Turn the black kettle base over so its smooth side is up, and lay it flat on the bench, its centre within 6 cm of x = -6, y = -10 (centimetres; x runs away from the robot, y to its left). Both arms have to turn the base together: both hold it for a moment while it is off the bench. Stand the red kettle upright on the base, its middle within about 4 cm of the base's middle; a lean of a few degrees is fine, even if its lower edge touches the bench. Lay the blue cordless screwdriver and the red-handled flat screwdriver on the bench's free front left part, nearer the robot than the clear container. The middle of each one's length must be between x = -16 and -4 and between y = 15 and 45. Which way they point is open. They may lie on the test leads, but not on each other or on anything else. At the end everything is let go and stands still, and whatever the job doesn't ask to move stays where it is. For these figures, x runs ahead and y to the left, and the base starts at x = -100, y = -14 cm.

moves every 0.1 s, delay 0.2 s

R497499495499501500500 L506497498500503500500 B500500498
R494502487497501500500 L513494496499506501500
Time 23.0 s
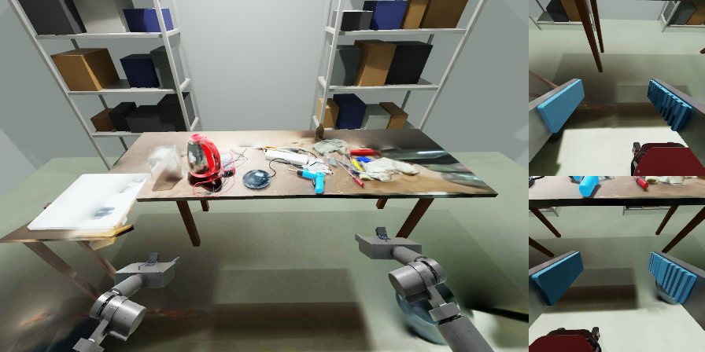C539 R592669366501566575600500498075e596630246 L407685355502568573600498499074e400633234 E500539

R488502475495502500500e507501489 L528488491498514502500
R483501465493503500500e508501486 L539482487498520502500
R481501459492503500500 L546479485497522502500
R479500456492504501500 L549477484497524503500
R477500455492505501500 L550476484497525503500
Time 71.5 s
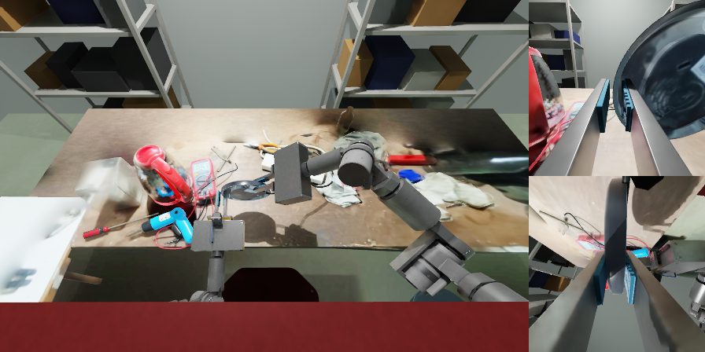C557 R489644332429569514500520402016e584613278 L461652333500481598600499500017e413632238 E500557

hold
hold
L499501496
L500501492
L499503483499500500500
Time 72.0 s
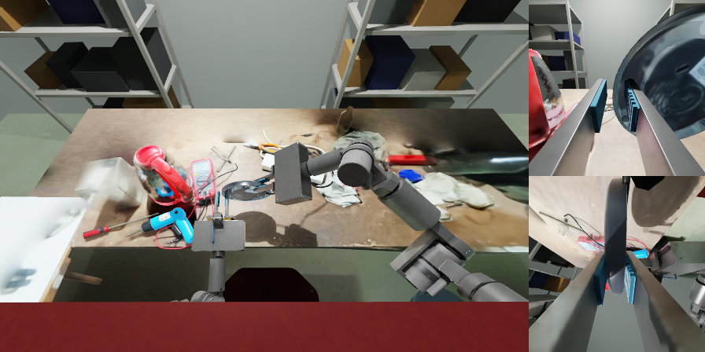C557 R489644332429569514501520402016e584613278 L462652332500481598600500500020e413632237 E500557

L498504477
R500502498503499499490 L490501481494500500500
R500504497506498498490 L482496489490500500500
R500508494513497496490 L480497493489501500500
R500512491520496494490 L482496496489501500500e479495467
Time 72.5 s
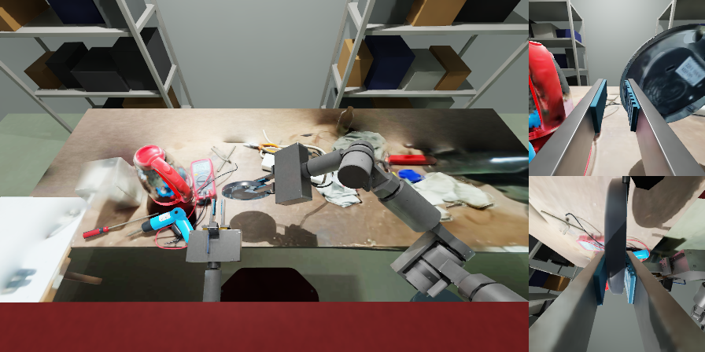C557 R489644332429569515502523403016e585614277 L458652325499486599600500501020e408632229 E500557

R500515488523494493490 L487497498493500500500e490495473
R501516489525494492490 L491498499496499500500
R500516489526494492490 L496501499
R500516487526494492490
R500517487525494492490
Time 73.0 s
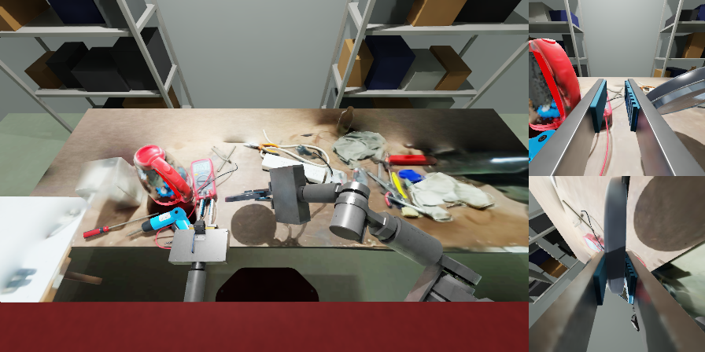C557 R489651328435567537515558420016e588621265 L452650323500500600600500500020e399631218 E500557

R500517487525493492490
R500521488524494493490 L501500506498500500500
R500525488523494493490e499509453 L501499512497500500500
R500525492514496495490 L502498523494500499500
R500523496505499498490 L504498533491500499500e515501505
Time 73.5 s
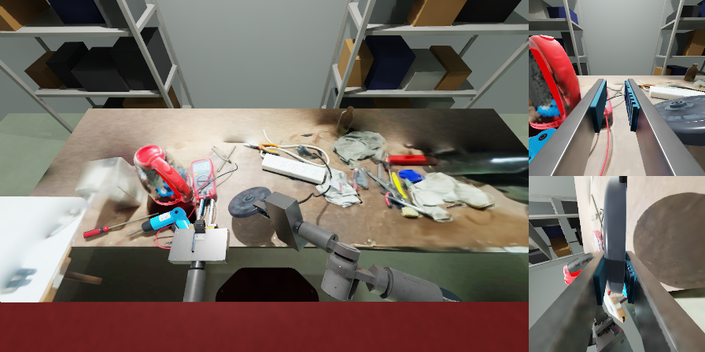C557 R489661322439553559532584457016e591628247 L452651324500502600600500500020e400631218 E500557

R500514499 L505497540488500499500e524501506
R499508499 L505497542485500500500
R500506499 L504494537480500499500
R501505499 L503492531475499498500
R502509498500500500514 L502489522473498496509e536497543
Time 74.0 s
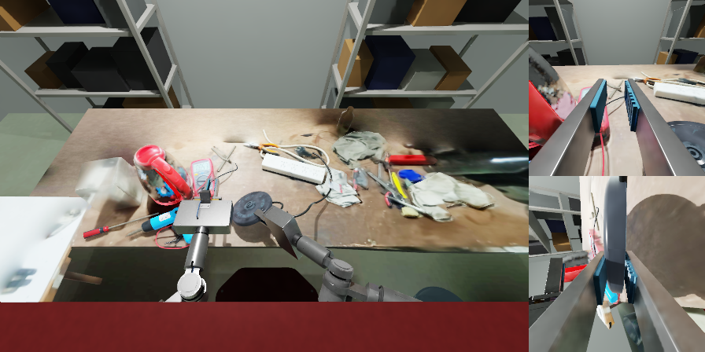C557 R489669320439550562536587465016e590629237 L454650343500524597600503500020e411631223 E500557

R503513497 L503486515472498495509e529494561
R504516496499500500508 L501480506474495496511
R504516496 L495474502475491496508
R505515494500500500512 L490469496477486495512e507471585
R507515492500500500512 L486464493479483496510e497463585
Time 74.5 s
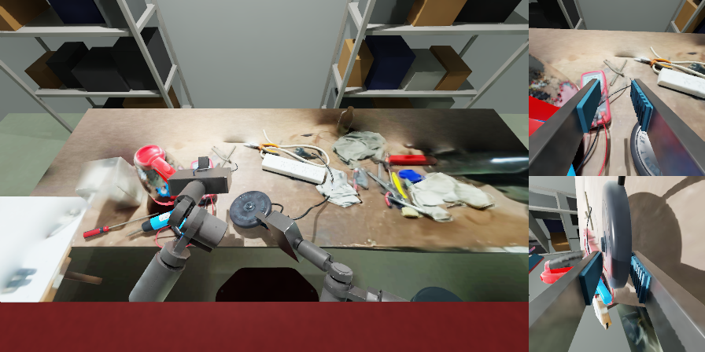C557 R491676319439550561536586465030e589629234 L453643351495567574600500506035e431626245 E500557

R512509487 L478467492483480497510
R517502483 L472471492486476497507
R521497480 L468480491491474497507e496473534
R522493478e519495474 L465485493495473498505
R523477477e527493480 L461492493496472498505
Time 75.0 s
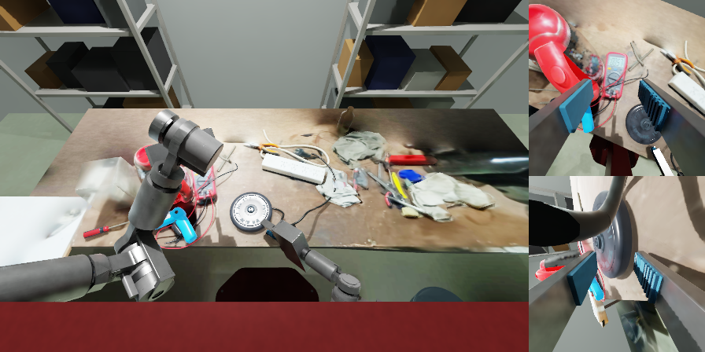C557 R496680313439550561535587465041e593629226 L442628347480588544590499544054e433610279 E500557

R523462478 L461493493497472498500
R520460480 L467503496498479499500e482496511
R519462481 L473513500499485500500e475503508
R513473487 L483513502499493501500
R508485492 L493509502
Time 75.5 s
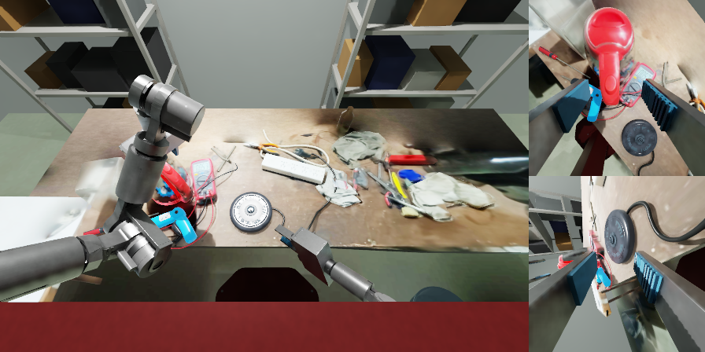C557 R508663302439549562535587465041e606625218 L423627344467591526561500579060e429604286 E500557

R504494496 L499505501
R501499499 L500501500e493501502
Le493500502
hold
hold
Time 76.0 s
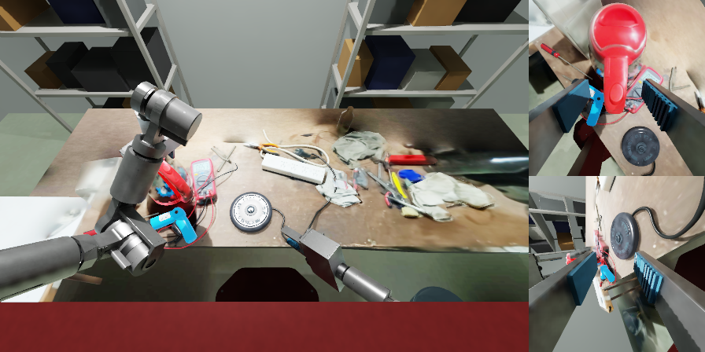C557 R510657299439549562535587465041e611624217 L420630345465591524558501581060e424605287 E500557

hold
L498502501500501499500
L496504502
L494508504501502500500
L493511505501503500500e480505500
L493514504e479505501
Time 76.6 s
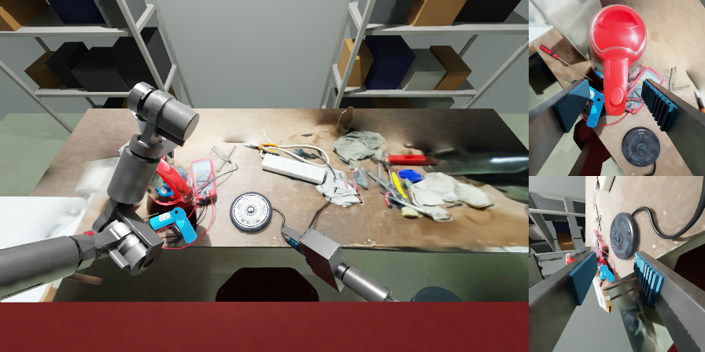C557 R510657299439550562535587465041e611624217 L419631345466591525559500581060e422606287 E500557

L493515504
L494515504
L495513504
L497509502
L498506501e488499503
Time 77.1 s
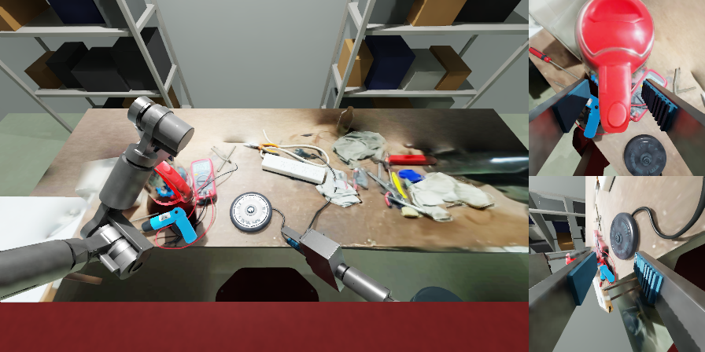C557 R510657299439550562535587465041e611624217 L416638348467591526561499579060e415609286 E500557

L499503500500500500460e489498504
L499500500500500500460
L500499500500500500462
L500500500500500500468
L500500501500500500468
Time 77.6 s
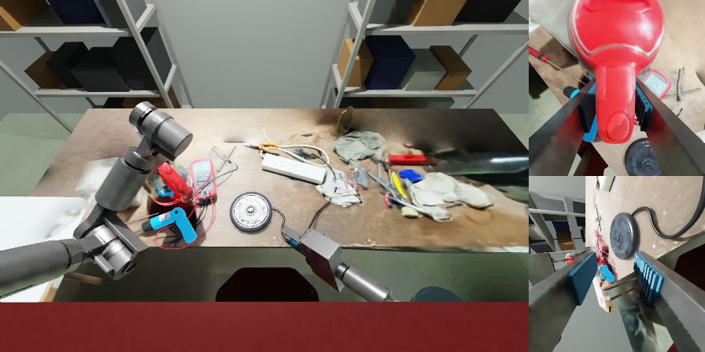C557 R510657299439550562535587465041e611624217 L415641348467591526561500579033e412610286 E500557

L500500500500500500468
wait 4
L500495500
L500490500
L500479501
L500470501
L500463501
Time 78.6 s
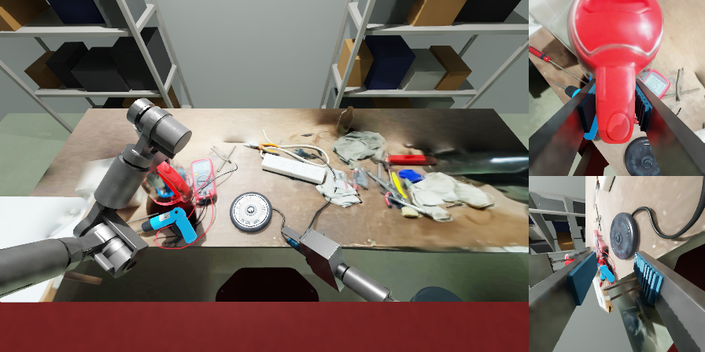C557 R510657299439550562535587465041e611624217 L415638348467591525561500579033e412608287 E500557

L500461501e500476519
L511464496500508500490e500480515
L521468491500515500490
L528482488500520500490
L531494487500522500490
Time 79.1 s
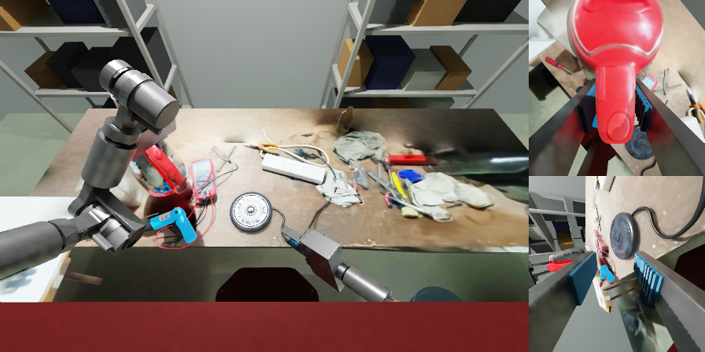C557 R510657299439550562535587465041e611624217 L418621347469591528567500575033e414599294 E500557

L533499485500523500490
L532499485500523500490e499504498
L532500485500522500490e497502500
L532500485500522500490
L532499485500523499490
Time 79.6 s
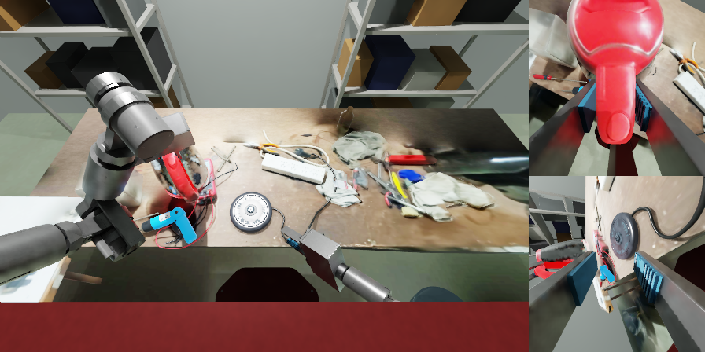C557 R510657299439550562535587465041e611624217 L434618339483591537591500542033e416600293 E500557

L532499485500523499490
L532500485501523500490
L533500484501523500490e498497503
L532499484500522500490e496494505
L532499485500522500490
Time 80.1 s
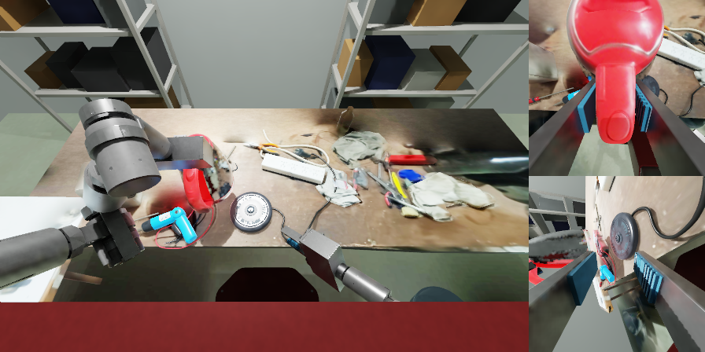C557 R510657299439550562535587465041e611624217 L451618331500591541600500500033e418601292 E500557

L532499485500523500490
L533499485500523500490
L532503485500522499490
L532507484500523499490e497499501
L520516490500514500490e493506497
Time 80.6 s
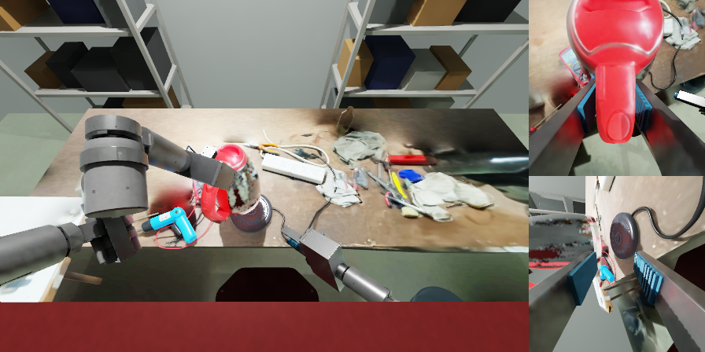C557 R510657299439550562535587465041e611624217 L468618322517591537591500459033e418600293 E500557

L508523496500505500490
L502518499
L500510500
L500504500e504507493
Le506506494
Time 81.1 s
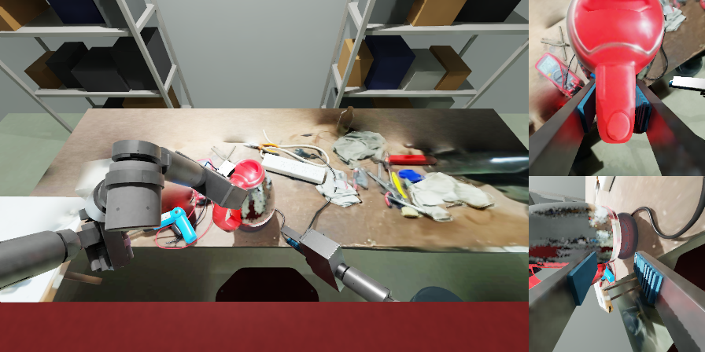C557 R510657299439550562535587465041e611624217 L475626318523591533583499444033e415603291 E500557

hold
hold
hold
L500502501
L500505501
L500511500
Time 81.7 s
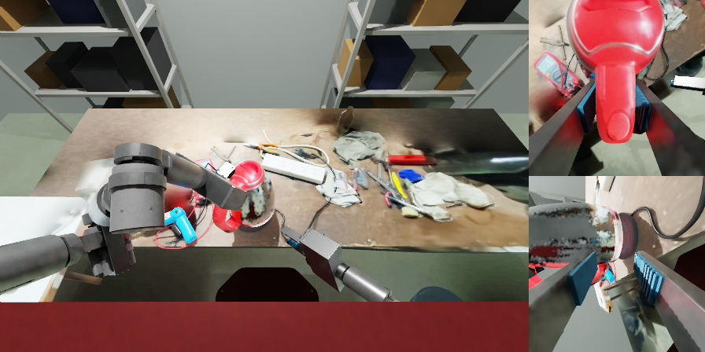C557 R510657299439550562535587465041e611624217 L475627318523591533583499444033e416606289 E500557

L501516500501500500490e500515486
L500515500e503516484
L500512499
L500509500
L500508500
